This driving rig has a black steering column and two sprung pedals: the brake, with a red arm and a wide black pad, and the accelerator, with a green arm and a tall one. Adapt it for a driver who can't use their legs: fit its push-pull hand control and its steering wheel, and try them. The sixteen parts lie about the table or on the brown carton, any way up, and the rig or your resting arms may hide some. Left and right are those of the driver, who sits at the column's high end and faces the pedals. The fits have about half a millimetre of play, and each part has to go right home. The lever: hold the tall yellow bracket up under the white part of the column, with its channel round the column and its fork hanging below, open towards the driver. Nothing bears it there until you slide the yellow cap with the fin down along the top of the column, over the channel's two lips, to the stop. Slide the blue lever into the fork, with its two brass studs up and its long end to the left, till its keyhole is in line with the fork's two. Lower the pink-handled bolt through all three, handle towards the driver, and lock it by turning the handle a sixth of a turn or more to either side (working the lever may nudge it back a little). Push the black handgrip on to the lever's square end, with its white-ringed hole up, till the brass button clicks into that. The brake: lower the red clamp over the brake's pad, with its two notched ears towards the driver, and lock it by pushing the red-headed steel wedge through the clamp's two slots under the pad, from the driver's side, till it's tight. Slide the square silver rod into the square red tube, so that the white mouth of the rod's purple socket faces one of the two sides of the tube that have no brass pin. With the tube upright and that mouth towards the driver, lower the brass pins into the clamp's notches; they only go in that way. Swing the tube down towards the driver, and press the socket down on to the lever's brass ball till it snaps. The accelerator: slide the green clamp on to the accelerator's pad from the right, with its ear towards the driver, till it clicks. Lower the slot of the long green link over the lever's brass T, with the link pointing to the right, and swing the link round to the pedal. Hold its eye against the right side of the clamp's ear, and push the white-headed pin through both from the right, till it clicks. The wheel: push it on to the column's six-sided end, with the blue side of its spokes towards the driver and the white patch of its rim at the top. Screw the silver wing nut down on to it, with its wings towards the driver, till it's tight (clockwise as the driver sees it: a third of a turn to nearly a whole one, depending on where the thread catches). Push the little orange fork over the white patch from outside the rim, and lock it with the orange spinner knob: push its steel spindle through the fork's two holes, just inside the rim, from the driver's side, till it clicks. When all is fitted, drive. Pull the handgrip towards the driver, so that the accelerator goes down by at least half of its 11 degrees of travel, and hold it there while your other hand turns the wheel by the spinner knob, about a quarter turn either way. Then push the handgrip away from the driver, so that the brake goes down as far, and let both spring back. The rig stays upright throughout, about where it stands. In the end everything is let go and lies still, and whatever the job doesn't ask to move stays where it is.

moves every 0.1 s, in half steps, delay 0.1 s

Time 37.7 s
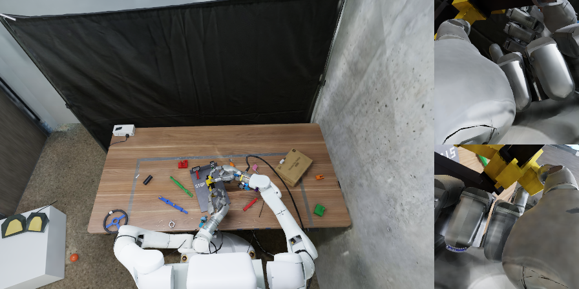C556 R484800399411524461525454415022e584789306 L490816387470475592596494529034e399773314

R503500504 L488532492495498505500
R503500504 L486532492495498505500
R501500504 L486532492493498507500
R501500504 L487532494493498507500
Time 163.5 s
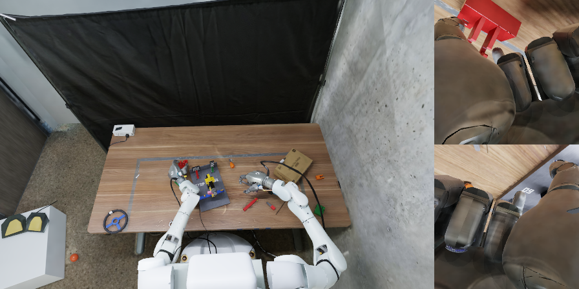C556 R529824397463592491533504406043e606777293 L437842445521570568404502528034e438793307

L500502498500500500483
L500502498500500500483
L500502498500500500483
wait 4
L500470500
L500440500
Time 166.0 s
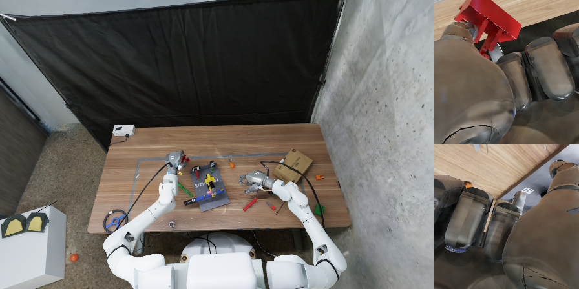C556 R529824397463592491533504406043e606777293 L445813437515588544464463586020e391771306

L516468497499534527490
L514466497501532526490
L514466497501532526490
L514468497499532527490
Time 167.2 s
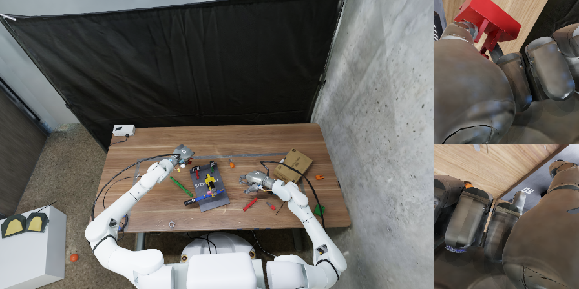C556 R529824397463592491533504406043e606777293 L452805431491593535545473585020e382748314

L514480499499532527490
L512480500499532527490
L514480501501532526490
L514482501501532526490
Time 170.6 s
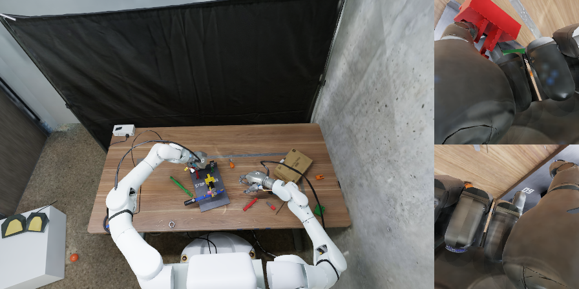C556 R529824397463592491533504406043e606777293 L461809424466582546594525525020e401733339

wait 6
L500500502
L500502502
L500504500
L500506500
L500508498
L502508498
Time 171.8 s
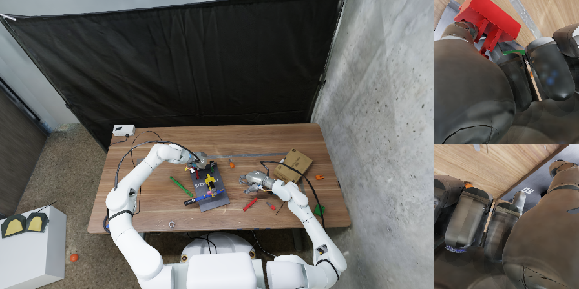C556 R529824397463592491533504406043e606777293 L461810424466582546594524526020e401734338

L502510498
L502512498
L501514496
L499516496
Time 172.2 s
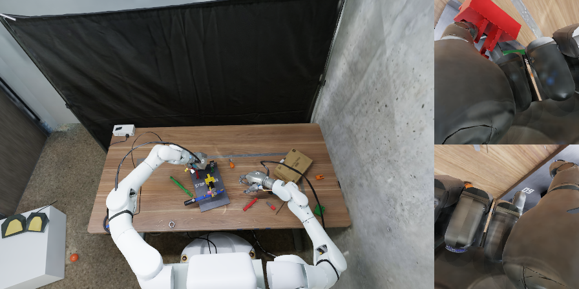C556 R529824397463592491533504406043e606777293 L462812424466582546594524525020e401735338

L499518496
L497520496
L497518496
L497516496
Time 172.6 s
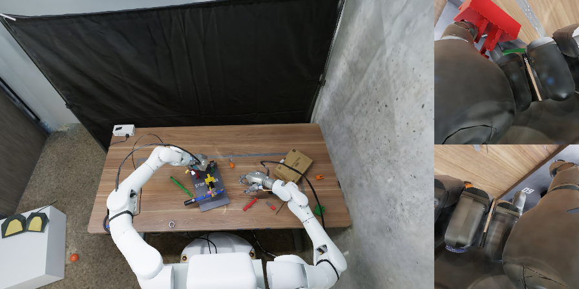C556 R529824397463592491533504406043e606777293 L462814423466582546594524525020e401736338

L499516496
L499518496
L501522494
L501524492
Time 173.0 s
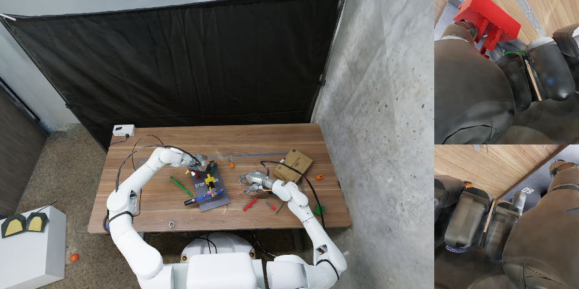C556 R529824397463592491533504406043e606777293 L462816424466582547594524526020e401737337

L500500500500500500490
L500500500
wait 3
L500508498
L499512496500500498490
L501518494
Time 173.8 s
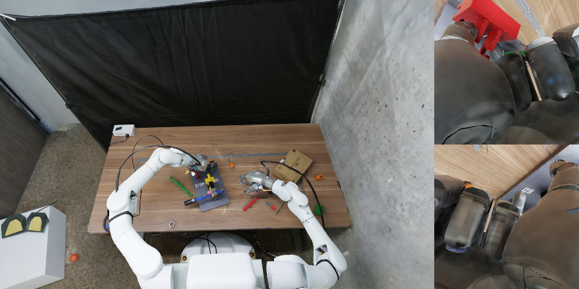C556 R529824397463592491533504406043e606777293 L462816424466582547594523526020e401737337

L501522492499502496490
L502526489
L503530485
L500500500500500500490
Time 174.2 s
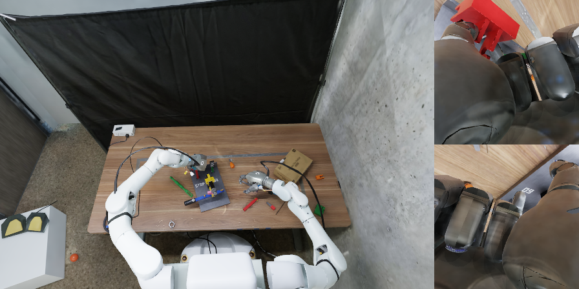C556 R529824397463592491533504406043e606777293 L461816425468581549594521527019e399738336

L500500500
hold
hold
hold
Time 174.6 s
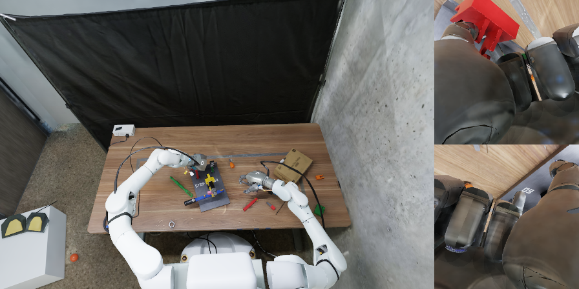C556 R529824397463592491533504406043e606777293 L461816425468581549594521527019e399738336

hold
L501502496504500497490
L501500492506502497490
L502500487507502495490
L500500490507502495490
L501504492505500495490
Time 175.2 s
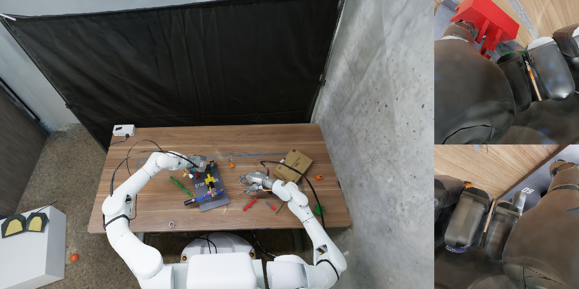C556 R529824397463592491533504406043e606777293 L461816424471580552595517526019e396739334

L501508494
L501512494
L501514494
L501514496
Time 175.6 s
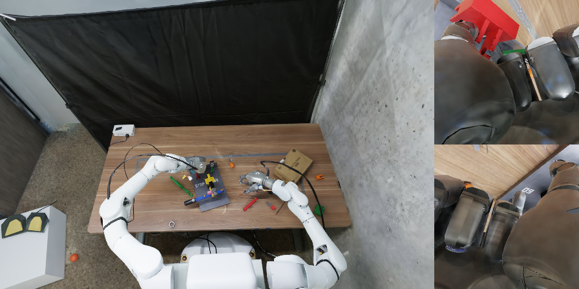C556 R529824397463592491533504406043e606777293 L461817423472580554595515527019e394740331

L502512498
L502512498
L502512498
L501512496
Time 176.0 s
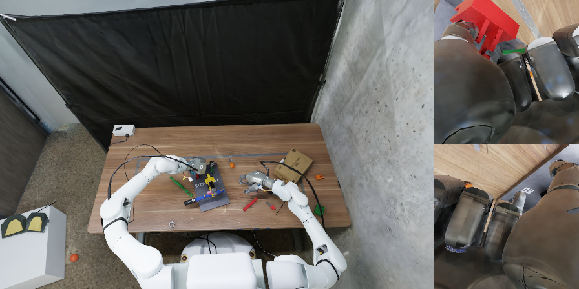C556 R529824397463592491533504406043e606777293 L462819423472580554595515527019e394741331

L501514496
L501514496
L502514498
L502512498
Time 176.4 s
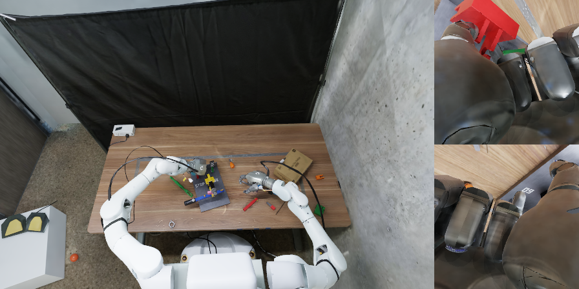C556 R529824397463592491533504406043e606777293 L462820422472580554595515527019e394742331

L501514496
L501514496
L501514496
L502510498
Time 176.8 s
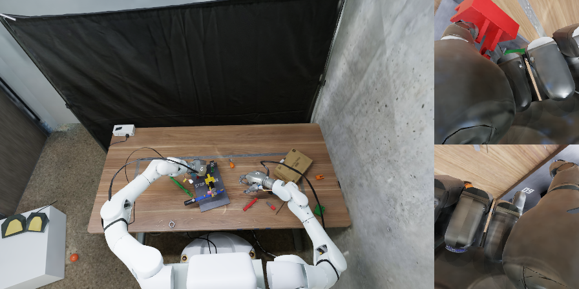C556 R529824397463592491533504406043e606777293 L462822422472580554595515527019e394743330

L502508498
L501506496
L501506496
L501506496
L501506496
L501506496
L501506496
L502506498500500502528
L500504498500500500528
L500504498500500500520
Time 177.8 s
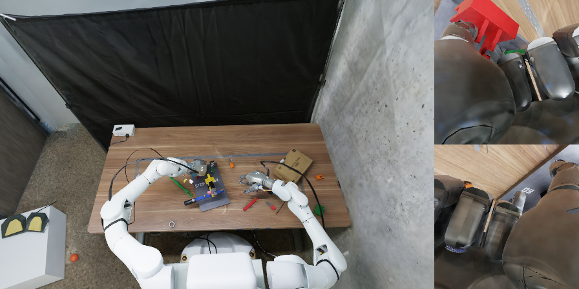C556 R529824397463592491533504406043e606777293 L462823422472579554595515527029e394743330

hold
L500492502
L501482504
L503468508
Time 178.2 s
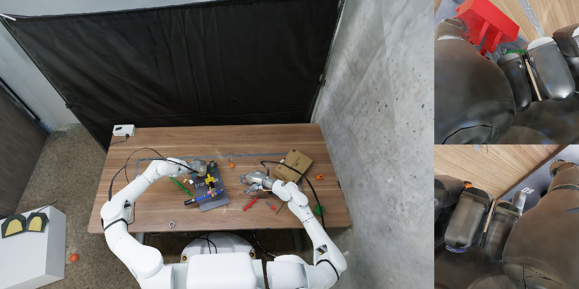C556 R529824397463592491533504406043e606777293 L462822422472579554595515527040e394743331

L504458513
L505450517
L504446520
L503462514
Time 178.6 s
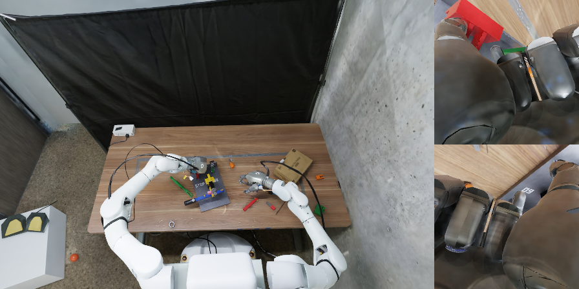C556 R529824397463592491533504406043e606777293 L463815423472580554595515527040e395740332

L501482508
hold
hold
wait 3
R514504489500514502489 L525488491496498489500
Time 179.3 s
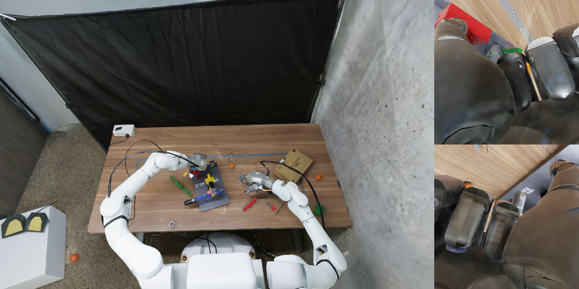C556 R529824397463592491533504406043e606777292 L463812425472579554595515527040e395738333

R529510480500526502489 L552478482492498477500
R533516472498526500500 L556474484491496475500
R533516470498526500500 L558476481491496475500
R533514470498528500500 L562476481491496473500
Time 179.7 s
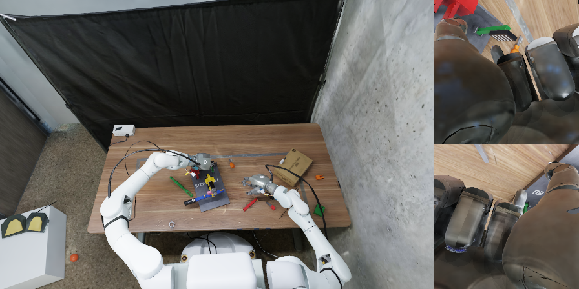C556 R533825394461592498517505402034e608777282 L472808421482585549596503529040e395739333

R529514470498526502500 L557478479491498475500
R529514470498526502500 L559478479491498475500
R535514471498528502500 L563476478491496473500
R531514472498526502500 L561476479491496475500
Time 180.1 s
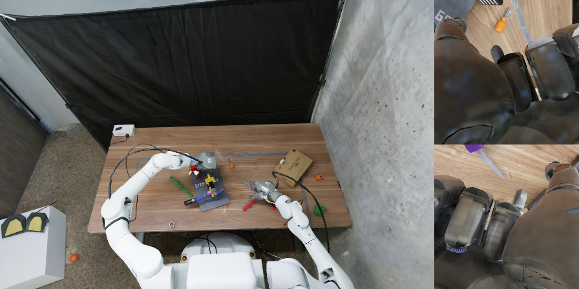C556 R540827389460591505498505400034e607778270 L483803418497590543594488531040e395742332

R531514470498526500500 L559476477489496476500
R533514470498530500500 L563474476489496472500
R528512473498526502500 L553476480491498475500
R531514468498528502500 L547468481489496474500
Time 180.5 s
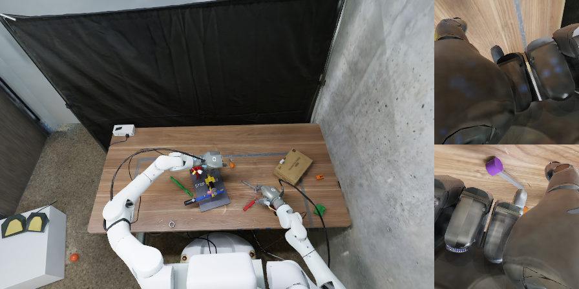C556 R546830384461591512479504402034e604779259 L495797414513592536590474535040e396745331

R541514466498536502500 L548454483484494468500
R526512475498524502500 L531466490490496477500
R523514471496524503500 L525466491490494477500
R537514471498532502500 L528452489484492470500
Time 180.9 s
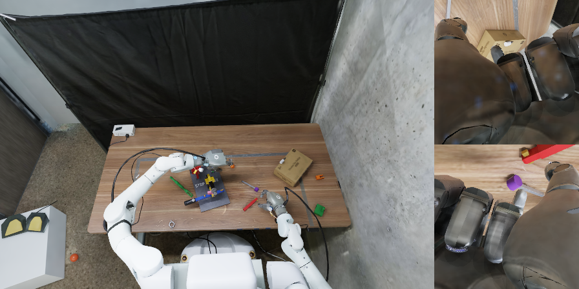C556 R553832380463591519460503408034e599780249 L503790411528591529583461541040e396748330

R542518462499540504500 L536442487482492467500
R539520460499540504500 L536442487482492467500
R538520461497540505500 L534442488481492465500
R539520460496540503500 L534442486481492465500
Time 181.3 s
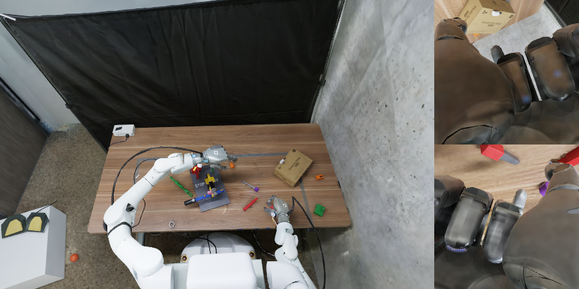C556 R562835373468590528437502423034e592782240 L510778408548586519570450551040e396751328

R520510476498522502500 L521446492480492467500
R500504490498506502500 L509446494478492467500
L496448503476492468500
L491450504476492468500
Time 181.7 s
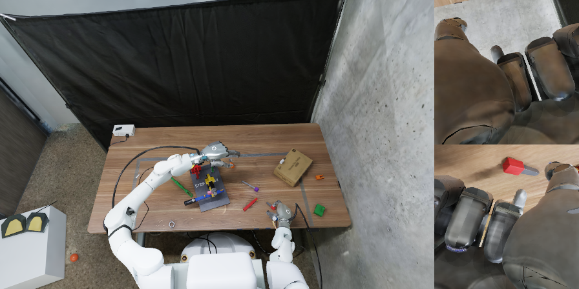C556 R566837369471590531427500432034e586784237 L514766407566574510554444563040e395754326

L485450509478490467500
L485452509478490467500
L487452504476492468500
L487454504476492470500
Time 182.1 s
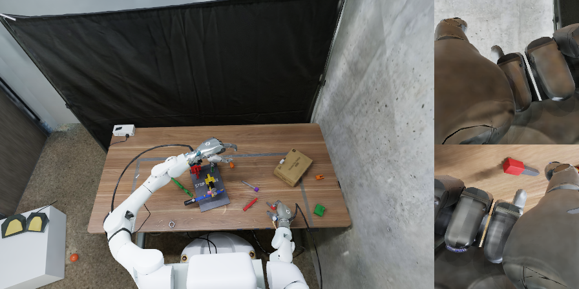C556 R566837369471590531427500432034e586784237 L512755408582558503536445575040e394758323

L475460509476492470500
L467466510474494470500e496524476
L460474513474494470500
L456474514474494470500
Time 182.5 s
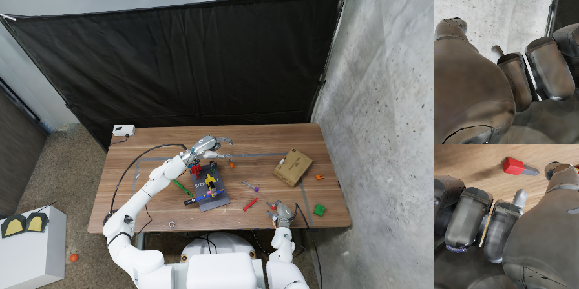C556 R566837369471590531427500432034e586784237 L507746410592538498521453585040e393761319

L456476514474494470500
L454476515474494470500
L455478512474496470500
L453480511472496471500
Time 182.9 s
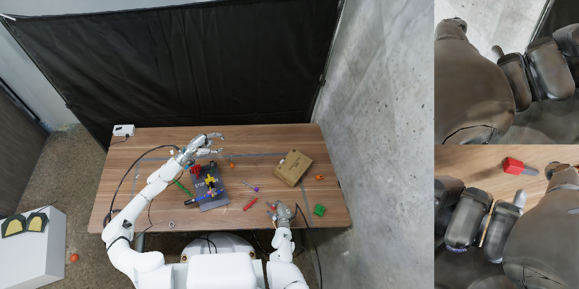C556 R566837369471590531427500432034e586784237 L498740413599517496509466594040e392764315

L449488509472496471500
L445496508474498470500
L440502507474498470500
L438504507474498470500
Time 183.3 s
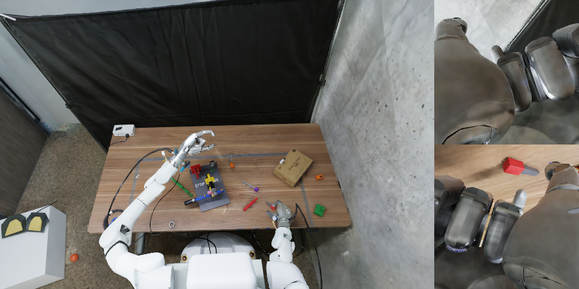C556 R566837369471591531427500432034e586784237 L487736415600494497502483599040e390766310

L438504505474498470500
L440502503474500470500
L439504501474500470500
L439506499476500470500
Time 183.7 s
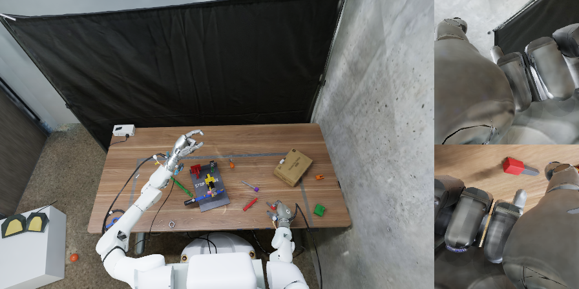C556 R566837369471591531427500432034e586784237 L475736417596471501499502600040e387767304

L438512493476502470500
L435516490478504467500
L439518489480504471500e490510459
L449518489482502477500
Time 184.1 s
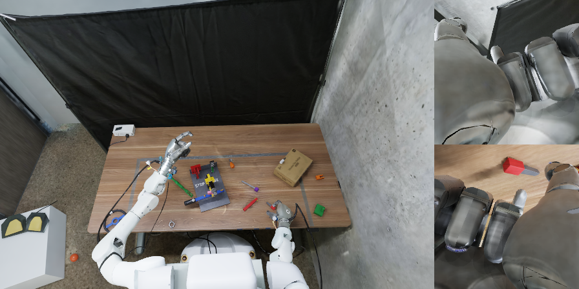C556 R566837369471591531427500432034e586784237 L462737417587451506504518598040e385768297

L457514490484502481500
L478508492492502489500
L485508495495502493500
L481504495494502491500
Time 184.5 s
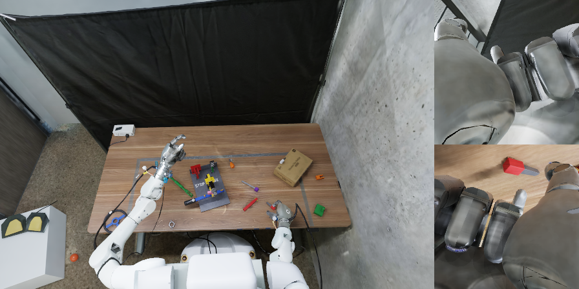C556 R566837369471591531427500432034e586784237 L454739416580441510507526596040e384769292

L481504495492500491500
L485504495492500491500
L487504494495502493500
L487504494495502493500
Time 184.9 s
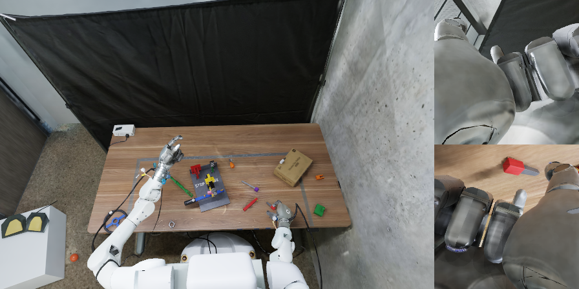C556 R566837369471591531427500432034e586784237 L450740415576436512510530595041e383768290

L487504496495502495500
L489504496495502495500
L495502497
hold
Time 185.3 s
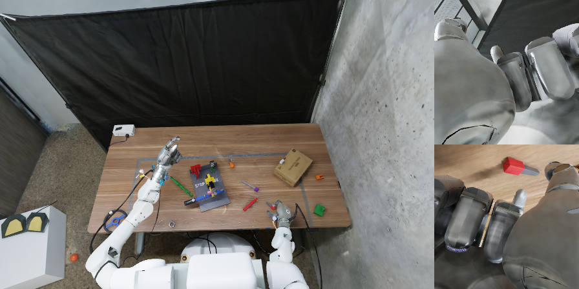C556 R566837369471591531427500432034e586784237 L447740415574434513512532594041e382768289

L504502497
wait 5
R504512522502498500495
R510524543502498500495
R513528550500498500500
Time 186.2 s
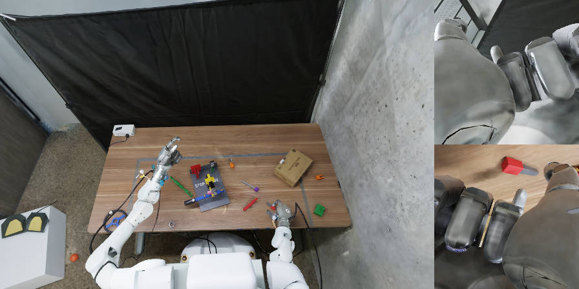C556 R566838372471590531427500431031e586785239 L448740414573434514512532594041e382768289

R513522546
R508518535502498498500
R502520522
R494522513
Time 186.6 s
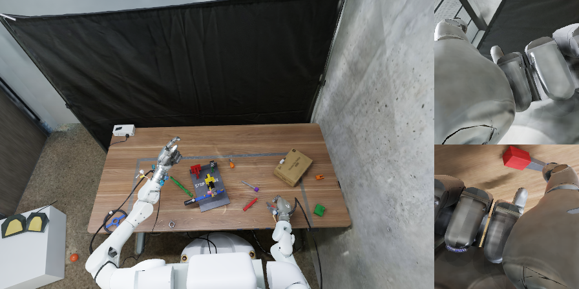C556 R568843379471590531428501431030e586788245 L448740414574434513512532594041e382768289

R494520509
R493516507
R495512505
R494512503
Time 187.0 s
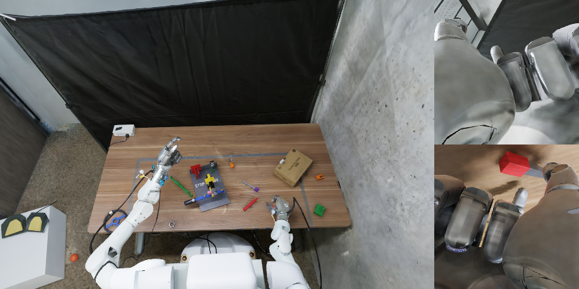C556 R567846381471591531428501430030e585790247 L448740414574434513512532594041e382768289

R494514503
R495516505
R494512503
R498506502
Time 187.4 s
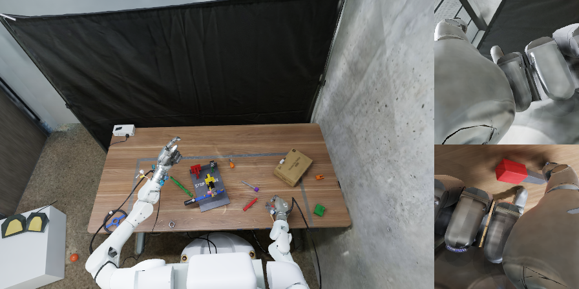C556 R567848382471591531428502430030e585790248 L448740414574434513512532594041e382768289

R498504500
hold
R500504498
R500504498
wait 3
R500502498498500502471
R500502498498500502471
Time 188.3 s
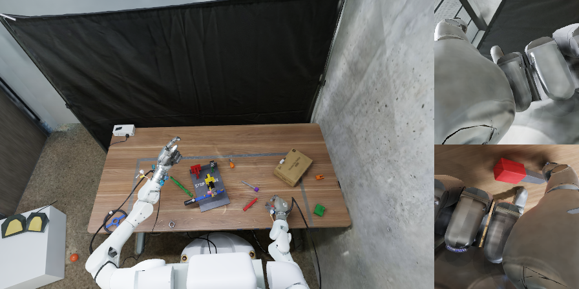C556 R566849382471590532428501430018e584791248 L448740414574434513512532594041e382768289

R504500499
hold
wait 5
R500478500 L523518502504500499492
R498456500 L547538503508502499492
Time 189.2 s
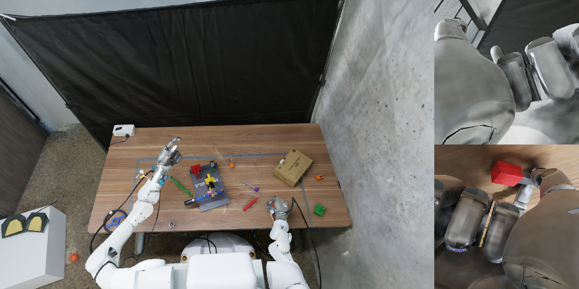C556 R566848382470590531428500430006e585790248 L448741414574434513512531594040e383769289

R499446504 L552548505506502497500
R484442511505498507497 L548546507504502497500
R468438516504496513497 L548542507504500499500
R461434521505498515497 L552544507504500499500
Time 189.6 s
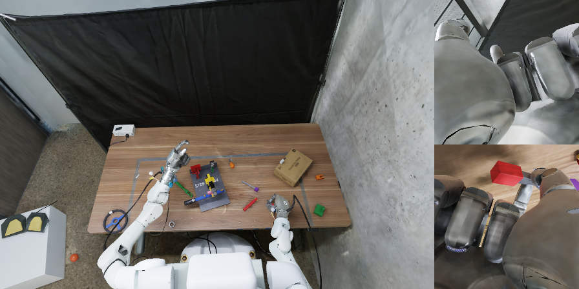C556 R564839382467589531429498430006e586790249 L458749414574433509513527595035e390776293

R475454519506498509497 L533528504
R469456520506498511497 L533530504
R459454522505498515497 L540534505500496500500
R449438530508496519497 L554546504
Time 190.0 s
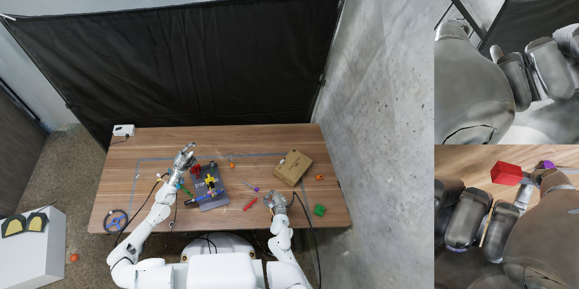C556 R558831385459585532430493429006e585791251 L466755415574433508513525596035e396782295

R465458521506496513497 L535532504
R467458520506498513497 L533530504496498499500
R459452522505496515497 L540534505494496499500
R448438528507494517497 L556544504494498499500
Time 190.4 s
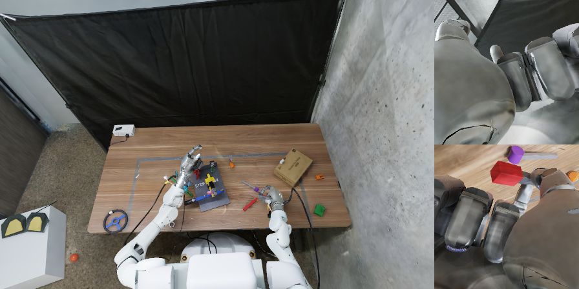C556 R550823388449579533432487427006e583793254 L474761416574433510511527596035e402786297

R467456520506496511497 L537532501
R467458520506496511497 L515514503
R457454522505496515497
R448440528508494519497
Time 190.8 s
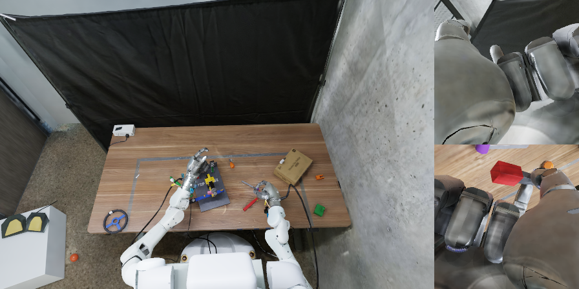C556 R543815392441573534436483425006e581795259 L480766416574433512511529595035e406788297

R465456519506496511497
R469458520504496511497
R459452522504494513497
R448438528507492517497
